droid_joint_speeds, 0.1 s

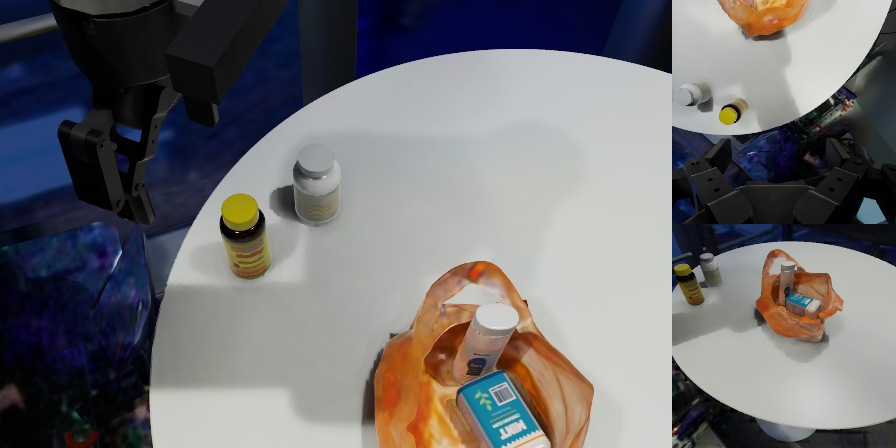R joints -203 -114 97 -72 -89 18, 329 7 346, -1 1 -100, -67 -74 0, 84. Camera 326 -328 730, 19 53 -83, 94 -34 0

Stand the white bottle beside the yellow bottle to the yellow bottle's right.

[0.42, 0.20, 0.27, -0.49, 0.00, 0.39, 0.11]
